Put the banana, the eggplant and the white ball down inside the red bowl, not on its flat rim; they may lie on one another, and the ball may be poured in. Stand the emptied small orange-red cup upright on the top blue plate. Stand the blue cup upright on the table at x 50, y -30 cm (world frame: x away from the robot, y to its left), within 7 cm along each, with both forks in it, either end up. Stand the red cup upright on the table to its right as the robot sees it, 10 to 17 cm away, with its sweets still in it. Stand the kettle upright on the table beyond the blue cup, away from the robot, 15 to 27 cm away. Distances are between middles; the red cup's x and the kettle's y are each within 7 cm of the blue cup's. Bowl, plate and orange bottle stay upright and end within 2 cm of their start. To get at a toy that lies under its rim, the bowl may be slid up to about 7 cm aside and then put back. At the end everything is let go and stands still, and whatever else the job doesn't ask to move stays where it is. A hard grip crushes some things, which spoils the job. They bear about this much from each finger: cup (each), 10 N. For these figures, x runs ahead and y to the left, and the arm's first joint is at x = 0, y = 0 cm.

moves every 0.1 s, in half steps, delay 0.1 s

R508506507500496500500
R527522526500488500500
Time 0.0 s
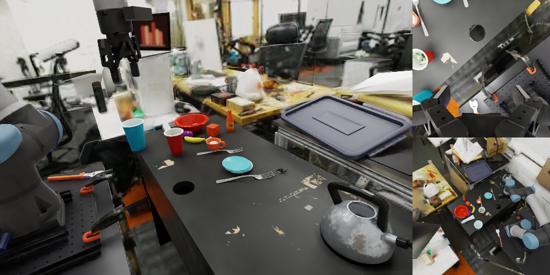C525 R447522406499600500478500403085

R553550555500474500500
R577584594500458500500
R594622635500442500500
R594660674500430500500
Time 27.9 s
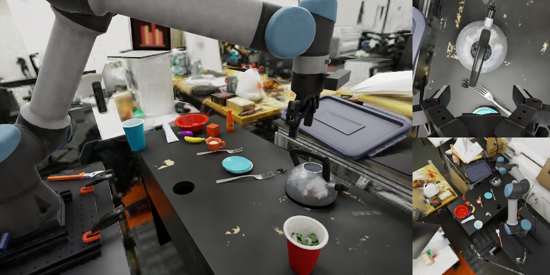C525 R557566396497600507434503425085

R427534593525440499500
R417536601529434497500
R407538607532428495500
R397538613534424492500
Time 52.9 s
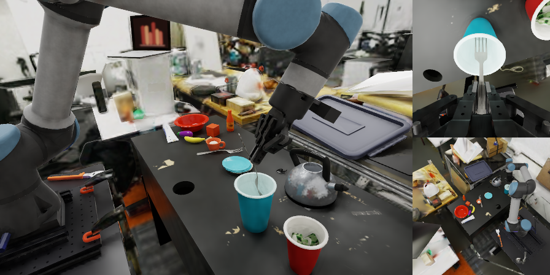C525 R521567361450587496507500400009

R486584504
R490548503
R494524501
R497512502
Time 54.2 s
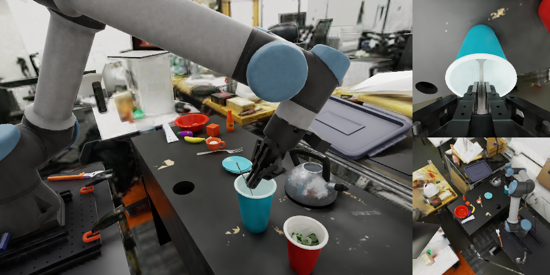C525 R519578362450586496507500400009

R500500500500500500518
R500500500500500500513
hold
R500456500
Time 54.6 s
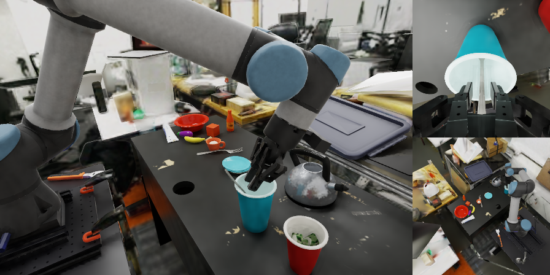C525 R519578362450586496507500400026

R500410500
R495378519499510487540
R491356537497520474540
R490384536497520474540
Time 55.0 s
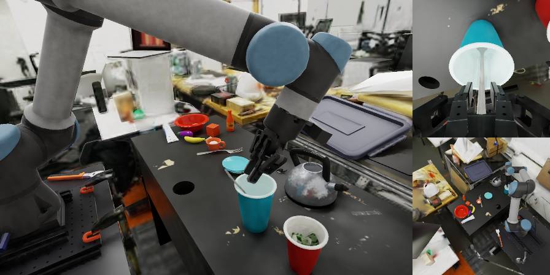C525 R519570362450587497506500400026

R492418530497516479540
R495450519497510488533
R499472510498506492518
R499484505
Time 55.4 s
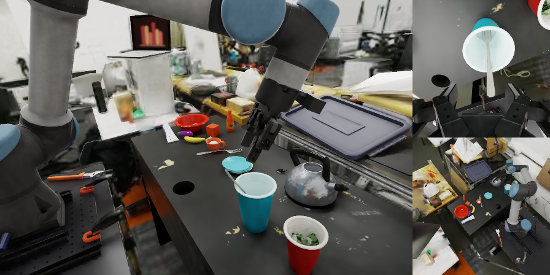C525 R518560366458591499499498400066

R499490503
R501492502
R500496500
hold
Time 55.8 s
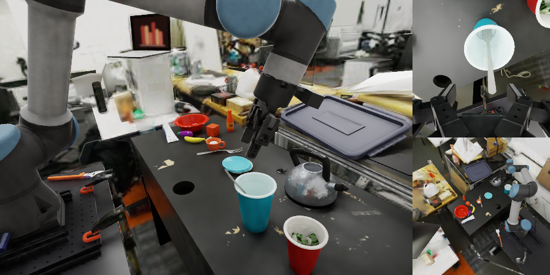C525 R518558366460591499498498400070

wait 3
R502506508
R505514529497502499500
R510526566494504494500
R515542609490508490500
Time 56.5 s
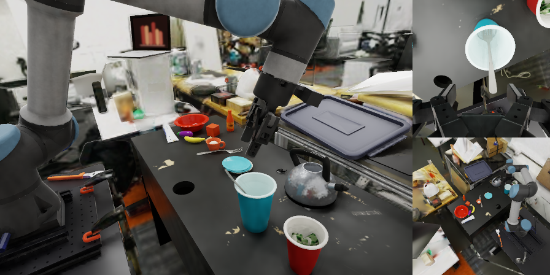C525 R518558368460592498498497400070

R515558658487510485500
R509572703484514479500
R497582742483518475500
R493568696486514480500
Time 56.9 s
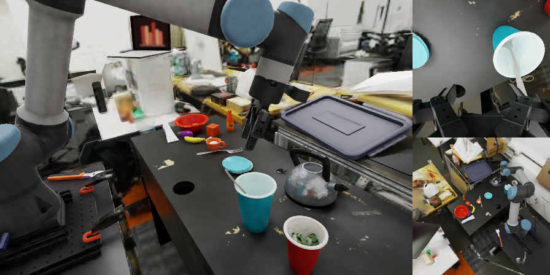C525 R520563384466594495493492401070

R476572719487516477500
R458576739490518475500
R461564693492516479500
R441570721496518477500
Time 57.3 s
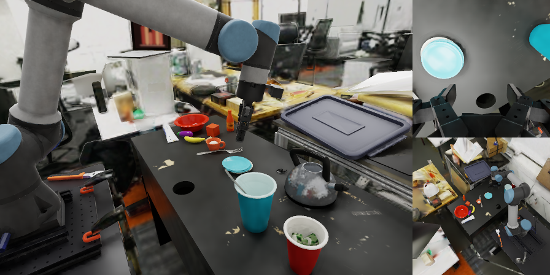C525 R517573415476597491485487402070

R418574742497520474500
R429560693498516480500
R406564714501518478500
R384566719504520479500
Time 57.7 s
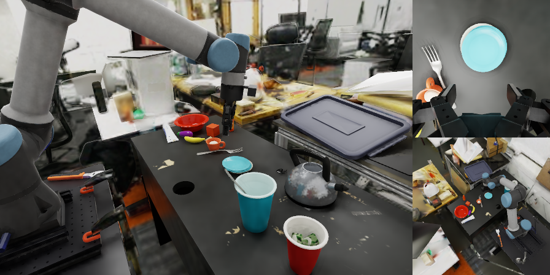C525 R509580440485599491476488404070

R404554673504516484500
R386556682506516483500
R372554678509516483500
R360552678509518483500
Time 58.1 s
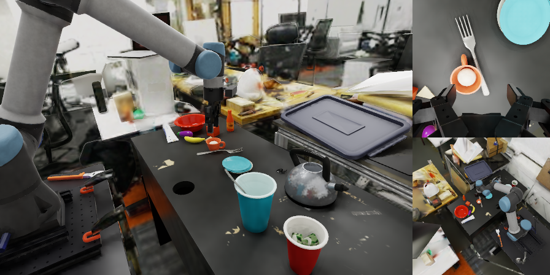C525 R496586463493600494469492405070

R359550664510516485500
R373542636510514490500
R400534599508510493500
R434524561505508497500
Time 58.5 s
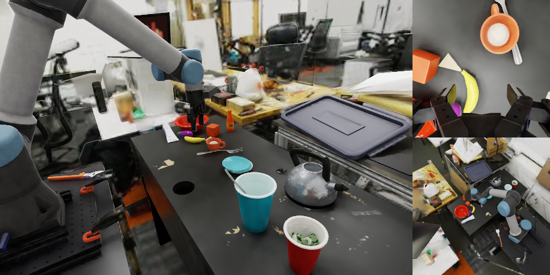C525 R481591482499600499462499407070

R460516535
R479512516
R489510509
R495508503
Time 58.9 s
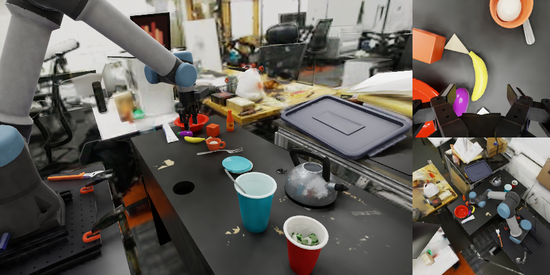C525 R476592487500600500461500408070

R497506502
R500504500
hold
hold
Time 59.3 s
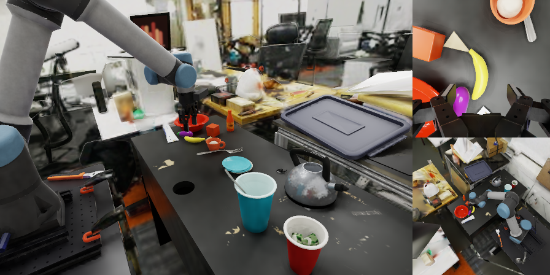C525 R475593487500600500460500408070

hold
hold
hold
R502510499500498500473
R500522500500500500473
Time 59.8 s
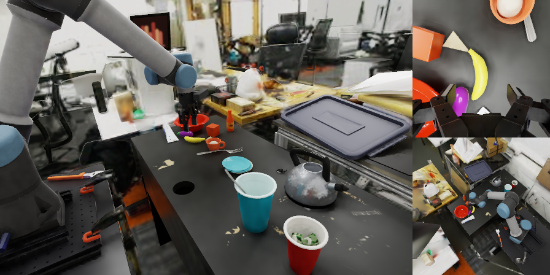C525 R475593487499600500460500408070

R500534500499500498473
R499542498
R497546499500500500484
R497548499
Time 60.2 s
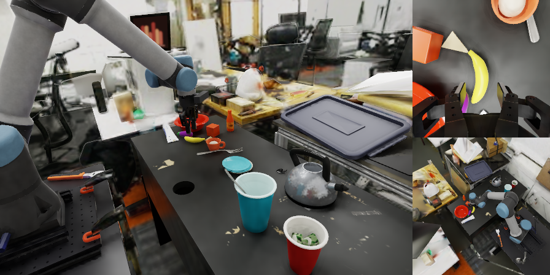C525 R476597487500600500460500408043

R497550499
R497552499
R497552499
R496544498
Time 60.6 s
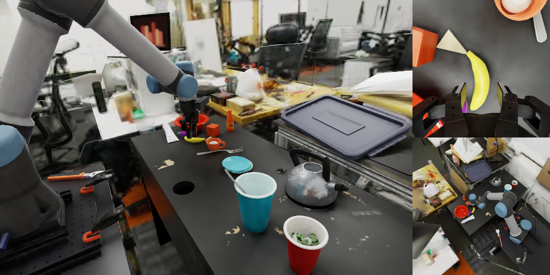C525 R476603487499600500460500408043

R496536498
R496524498500500500460
R497518499500500500460
R497510499500500500460
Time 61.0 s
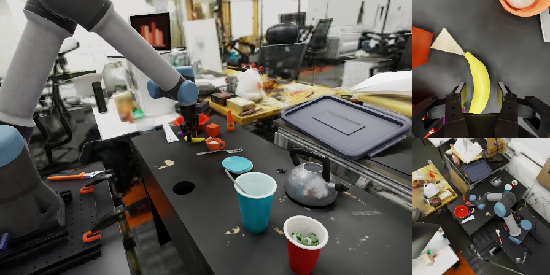C525 R475606487499600500460500408043

R497508499
R497504499500500500468
R497504499500500500478
R497504499500500500479
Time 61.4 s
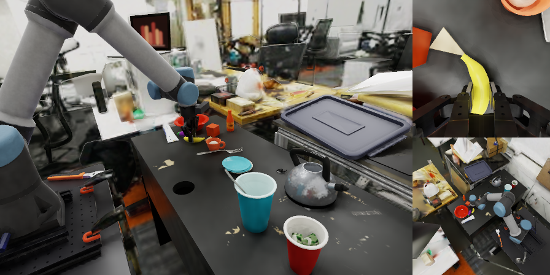C525 R476607487500600500460500408021

R497504499500500500479
R497474499500500500479
R496444498
R493416520500516500490
R489396545500532500490
R486390573499548498490
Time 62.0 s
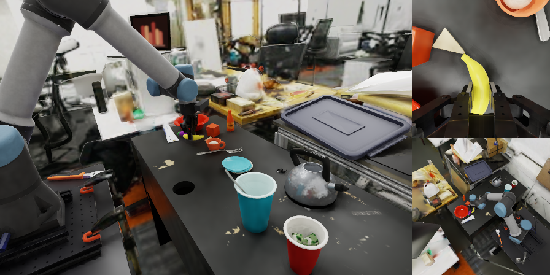C525 R475603487499600500459499409021

R483390595501558497490
R486416580501548497490
R490440559502534499490
R492462535502520499490
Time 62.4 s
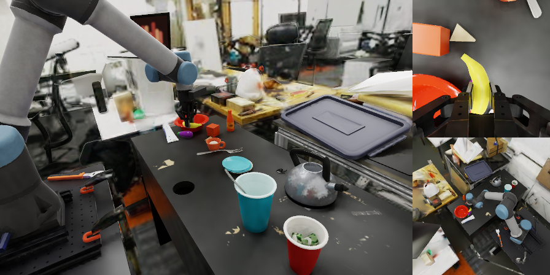C525 R473591497499600500439499420020

R497476518502510499490
R499484510
R500486507
R500488504
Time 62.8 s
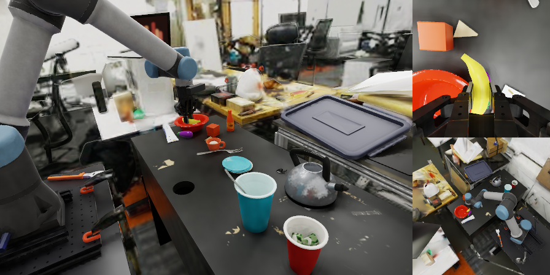C525 R473588499499600500436500423020

R501492502
R500496500
hold
hold
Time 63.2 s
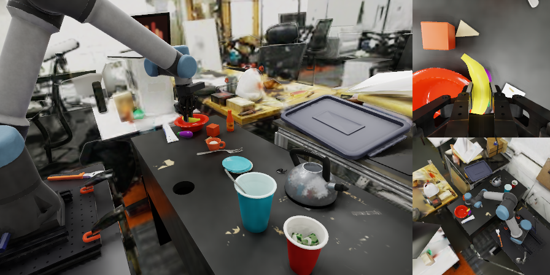C525 R473587500500600500436500423020

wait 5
R503508529498490501490
R503518593498466501490
R498530656498444501490
R493536672500440500490
